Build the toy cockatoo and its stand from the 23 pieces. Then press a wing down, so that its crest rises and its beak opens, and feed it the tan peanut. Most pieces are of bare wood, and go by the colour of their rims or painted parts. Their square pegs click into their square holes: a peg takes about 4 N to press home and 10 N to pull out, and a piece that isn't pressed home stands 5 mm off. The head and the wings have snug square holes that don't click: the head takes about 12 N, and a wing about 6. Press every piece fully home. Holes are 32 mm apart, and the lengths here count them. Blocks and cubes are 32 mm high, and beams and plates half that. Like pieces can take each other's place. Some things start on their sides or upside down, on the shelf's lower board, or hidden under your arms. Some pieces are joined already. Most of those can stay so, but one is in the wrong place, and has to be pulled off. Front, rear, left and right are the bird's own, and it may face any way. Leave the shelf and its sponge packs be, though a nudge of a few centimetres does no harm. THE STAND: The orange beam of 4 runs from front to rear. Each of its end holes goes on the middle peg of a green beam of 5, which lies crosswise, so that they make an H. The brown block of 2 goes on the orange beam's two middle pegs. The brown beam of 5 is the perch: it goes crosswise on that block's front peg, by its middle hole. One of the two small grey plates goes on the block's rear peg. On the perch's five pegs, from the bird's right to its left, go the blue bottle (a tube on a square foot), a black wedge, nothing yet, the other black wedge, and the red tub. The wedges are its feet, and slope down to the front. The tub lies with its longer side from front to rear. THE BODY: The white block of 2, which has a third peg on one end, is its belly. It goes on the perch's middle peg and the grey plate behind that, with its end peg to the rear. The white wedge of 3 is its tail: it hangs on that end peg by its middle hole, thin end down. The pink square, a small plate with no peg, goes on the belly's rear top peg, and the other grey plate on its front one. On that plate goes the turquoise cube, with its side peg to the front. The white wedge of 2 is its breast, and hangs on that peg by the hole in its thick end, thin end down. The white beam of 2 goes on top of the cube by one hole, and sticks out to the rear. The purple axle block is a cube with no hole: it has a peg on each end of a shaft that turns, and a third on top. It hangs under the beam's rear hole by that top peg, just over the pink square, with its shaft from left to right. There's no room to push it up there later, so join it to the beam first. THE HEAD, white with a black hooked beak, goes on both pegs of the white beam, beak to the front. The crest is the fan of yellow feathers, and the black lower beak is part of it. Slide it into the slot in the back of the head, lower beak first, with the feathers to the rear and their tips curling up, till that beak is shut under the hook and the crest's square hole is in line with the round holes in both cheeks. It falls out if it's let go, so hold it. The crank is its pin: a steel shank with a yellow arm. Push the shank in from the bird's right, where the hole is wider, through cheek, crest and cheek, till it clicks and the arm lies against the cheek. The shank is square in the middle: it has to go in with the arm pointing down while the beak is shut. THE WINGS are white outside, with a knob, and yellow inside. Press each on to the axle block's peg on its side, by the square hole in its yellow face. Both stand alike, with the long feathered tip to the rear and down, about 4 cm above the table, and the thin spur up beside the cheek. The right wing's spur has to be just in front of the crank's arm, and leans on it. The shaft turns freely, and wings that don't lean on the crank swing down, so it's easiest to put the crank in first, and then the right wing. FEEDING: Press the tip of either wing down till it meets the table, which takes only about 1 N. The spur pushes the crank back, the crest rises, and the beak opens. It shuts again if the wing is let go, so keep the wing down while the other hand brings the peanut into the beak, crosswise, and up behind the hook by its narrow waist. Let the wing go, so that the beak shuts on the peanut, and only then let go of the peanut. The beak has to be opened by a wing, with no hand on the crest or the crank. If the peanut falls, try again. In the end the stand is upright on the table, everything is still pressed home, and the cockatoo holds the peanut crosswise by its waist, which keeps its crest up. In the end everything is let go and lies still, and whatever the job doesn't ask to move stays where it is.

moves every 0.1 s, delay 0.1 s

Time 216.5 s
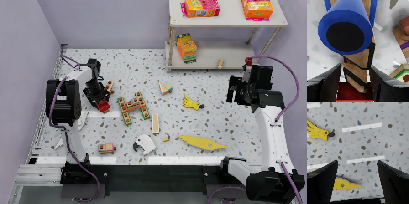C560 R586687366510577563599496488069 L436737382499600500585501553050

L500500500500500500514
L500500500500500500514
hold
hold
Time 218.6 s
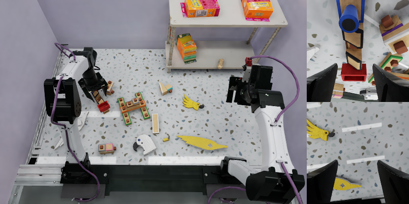C560 R586687366510577563599496488069 L434724386499600499585501553063

L505480485
L502486489
L501489492
L501487495
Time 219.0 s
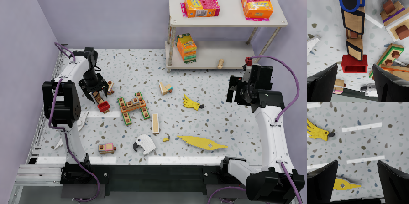C560 R586687366510577563599496488069 L435722383499600498585502553063

L500486497503499500500
L500486498503500500500
L500486498504500500500
L500485498504500500500
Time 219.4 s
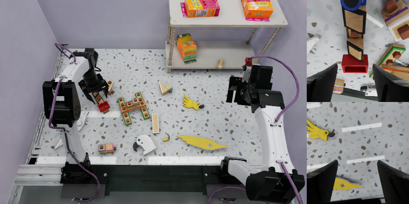C560 R586687366510577563599496488069 L435722383499600497585502553063

L500485498504500500500
L500485500504500500500
L500484500504500500500
L500485500504500500500
L500485500504500500500
L500485500504500500500
L500485500504500500500
L500485500504500500500
L500486500504500500500
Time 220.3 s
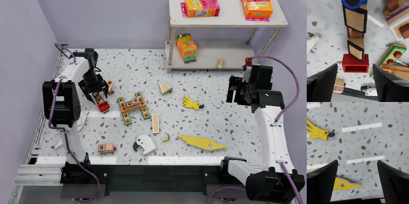C560 R586687366510577563599496488069 L435722382499600498585502553063

L500489499
L500495498
L500500498
L500502497
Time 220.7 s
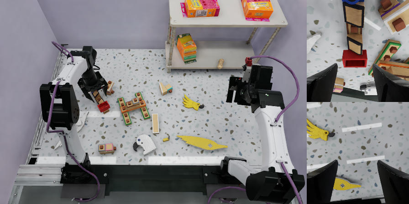C560 R586687366510577563599496488069 L435718383499600502585499553063

L500502497
L500502498
L500502498
L500502498
L500502497
L500502498
L500502498
L500517498498500500496
L500529498
L500531498
L500532502
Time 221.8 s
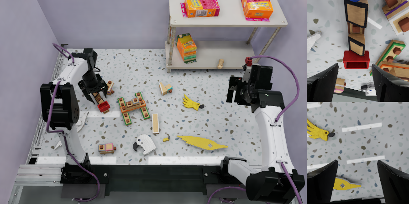C560 R586687366510577563599496488069 L435721381499600499585501553060

L501530508
L501531508
L500530506
L500529505
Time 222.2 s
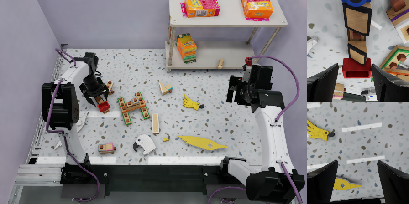C560 R586687366510577563599496488069 L436726381500600501585500553060

L500528503
L500526503
L500525502
L500525502
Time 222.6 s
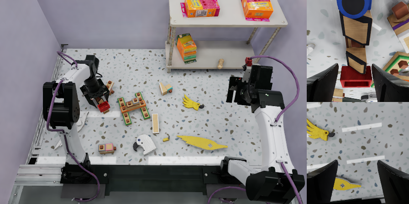C560 R586687366510577563599496488069 L436730381500600502585499553060

L499526501
L499523501
L500520501
L499516500
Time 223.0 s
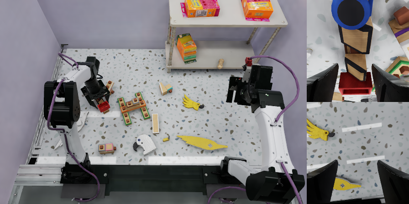C560 R586687366510577563599496488069 L436733382500600502585499553060

L499515500
L499515499497500500500
L499515499497500500500
L499515499497500500500
L499515499497500500500
L499515499497500500500
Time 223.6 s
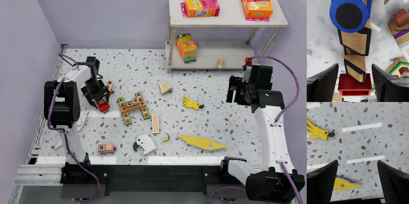C560 R586687366510577563599496488069 L436733382500600503585499553060

L499514498497500500500
L499509498
L499503500
hold
